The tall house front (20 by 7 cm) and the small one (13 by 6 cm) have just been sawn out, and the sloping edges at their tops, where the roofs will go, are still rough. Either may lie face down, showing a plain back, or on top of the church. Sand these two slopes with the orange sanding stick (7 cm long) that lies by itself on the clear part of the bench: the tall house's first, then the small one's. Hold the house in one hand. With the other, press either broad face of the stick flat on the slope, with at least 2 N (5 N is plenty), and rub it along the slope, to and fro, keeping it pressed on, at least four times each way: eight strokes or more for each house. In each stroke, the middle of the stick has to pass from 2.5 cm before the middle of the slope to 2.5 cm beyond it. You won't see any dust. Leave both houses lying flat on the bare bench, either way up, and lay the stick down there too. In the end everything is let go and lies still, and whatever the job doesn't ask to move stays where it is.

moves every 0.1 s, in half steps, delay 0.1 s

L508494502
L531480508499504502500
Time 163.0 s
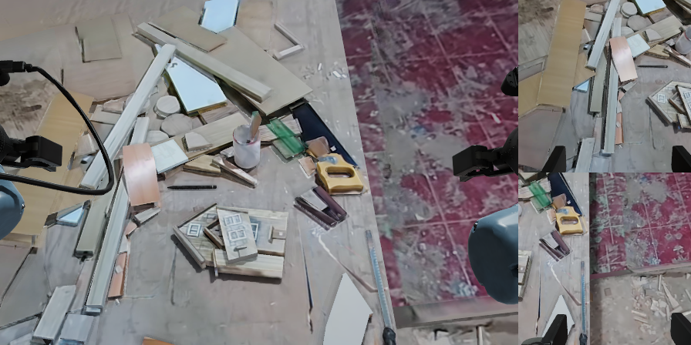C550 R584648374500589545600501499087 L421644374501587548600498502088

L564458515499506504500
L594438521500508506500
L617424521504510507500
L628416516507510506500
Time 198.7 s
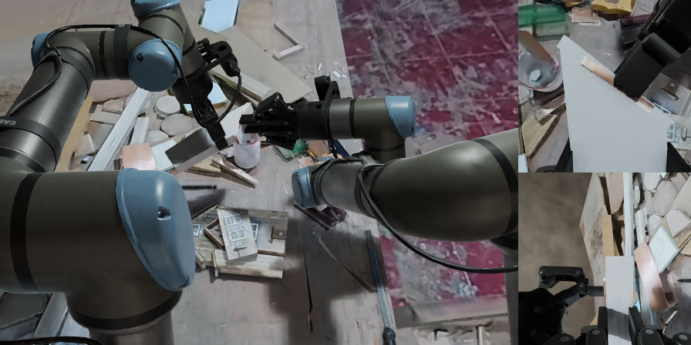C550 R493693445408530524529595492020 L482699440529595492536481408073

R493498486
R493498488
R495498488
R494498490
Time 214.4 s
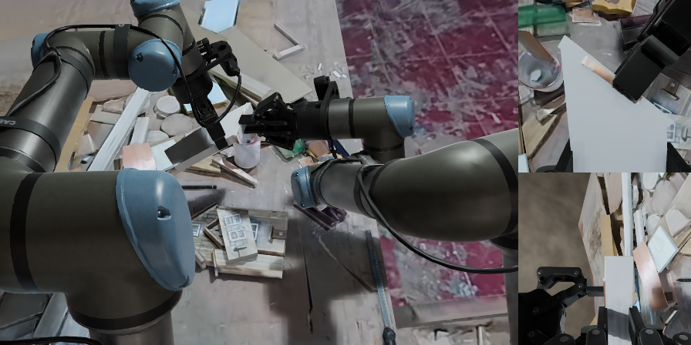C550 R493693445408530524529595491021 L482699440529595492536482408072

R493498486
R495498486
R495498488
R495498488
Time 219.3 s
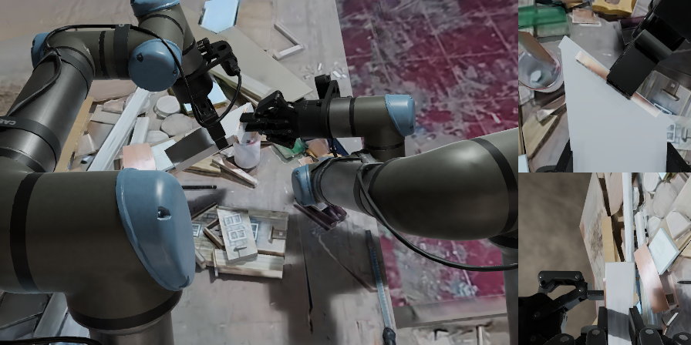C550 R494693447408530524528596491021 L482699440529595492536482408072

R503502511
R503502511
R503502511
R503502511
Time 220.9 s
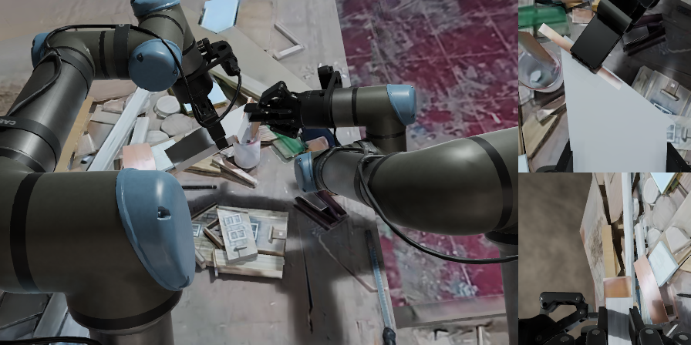C550 R495693454408529524528596491021 L482699440529595492536482408072

R492498483
R493496481
R493496481
R492498483
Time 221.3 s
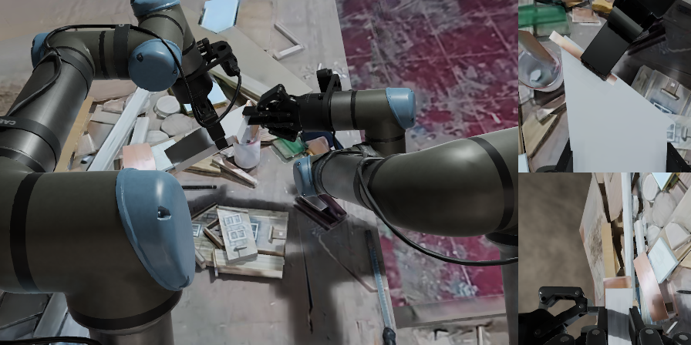C550 R495693451408530524528595491021 L482699440529595492536482408072

R494498484
R492498483
R493498481
R492496483
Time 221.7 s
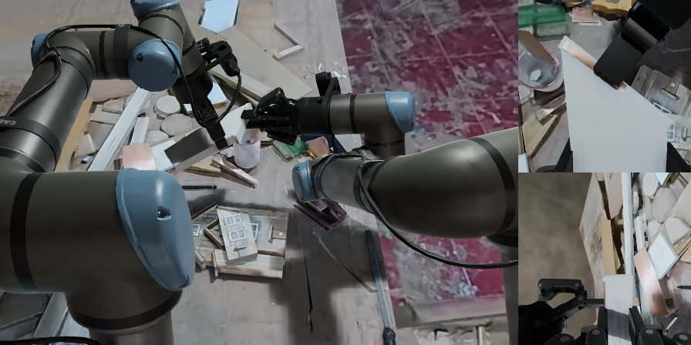C550 R494693448408530525528595491021 L482699440529595492536482408072

R493498481
R492498483
R493498481
R495498488
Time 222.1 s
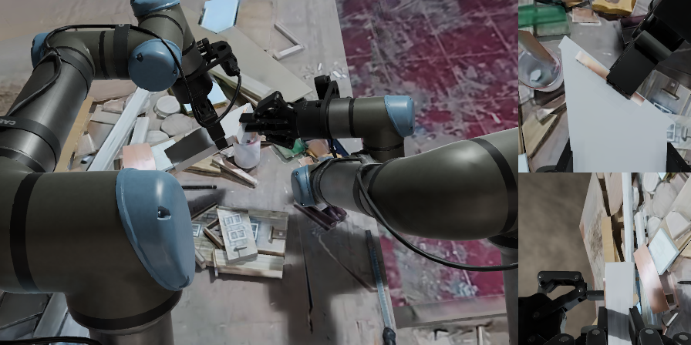C550 R493693446408530525528596491021 L482699440529595492536482408072

R495498488
R495498488
R493498486
R493498486
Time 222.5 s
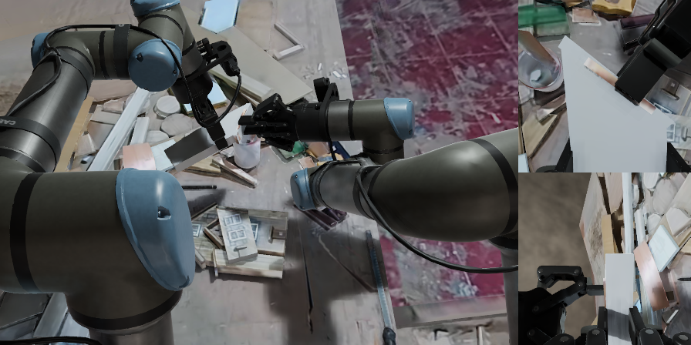C550 R493693444408530525528596491021 L482699440529595492536482408072

R495498488
R495498488
R494498490
R494498490
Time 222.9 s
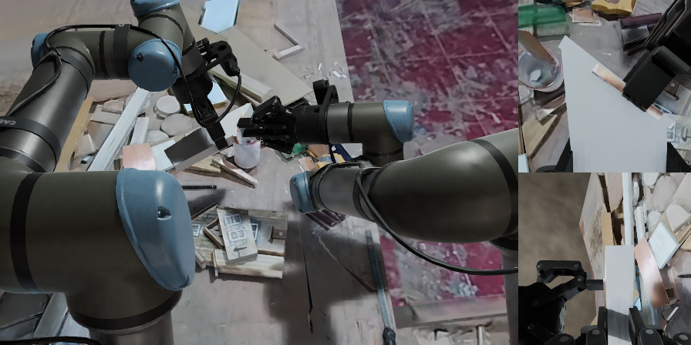C550 R492693443408530525528595491021 L482699440529595492536482408072

R496498491
R494498490
R494498490
R494498492
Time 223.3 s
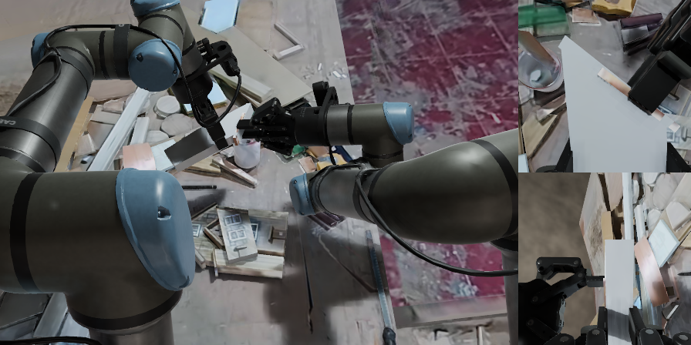C550 R492693442408530525528595491021 L482699440529595492536482408072

R494498490
R494498490
R494498490
R496498493
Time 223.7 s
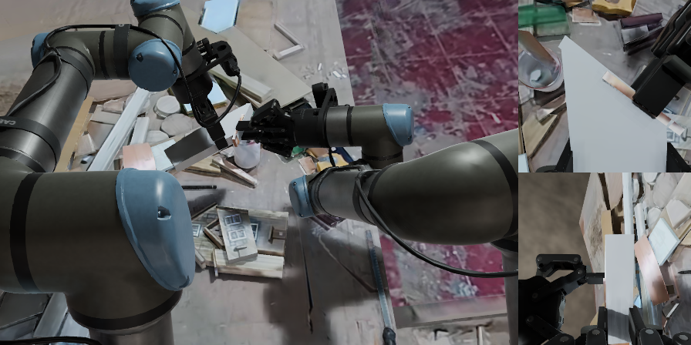C550 R492693441408530525528595491021 L482699440529595492536482408072

R494498490
R494498490
R496498493
R497498495
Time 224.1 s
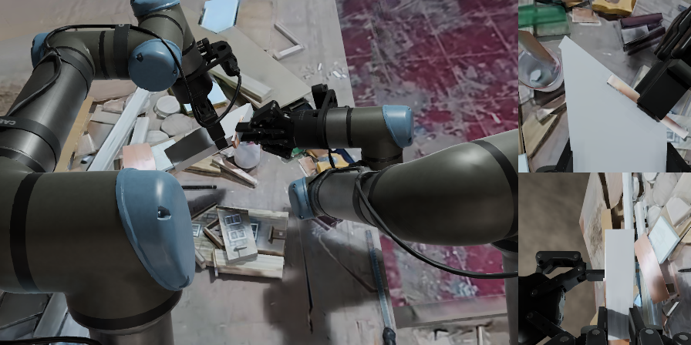C550 R492693440408530525528595491021 L482699440529595492536482408072

R497498495
R497498495
R497498497
R497498497
R497498497
R497498497
R497498497
R497498497
R497498497
R497498497
R497498497
R497498497
R512494501
R556484509501498498490
R613468518501498496490
R658450522
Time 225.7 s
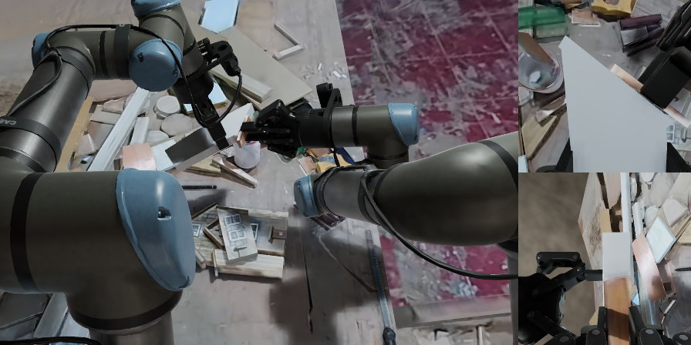C550 R500691441408531524530595491021 L482699440530595492536481408072

R668440514
R652442504
R606456500
R550476499
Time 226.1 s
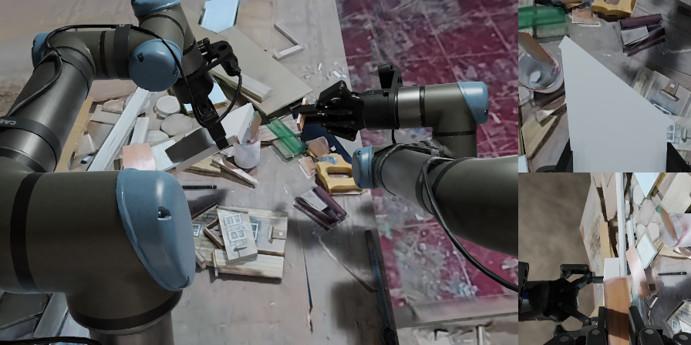C550 R528682443408531524530595491021 L482699440529595492536482408072

R513490499
R501494498
R500496500
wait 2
L506502493499502502490
L521512475501504504490
L542526445500508506490
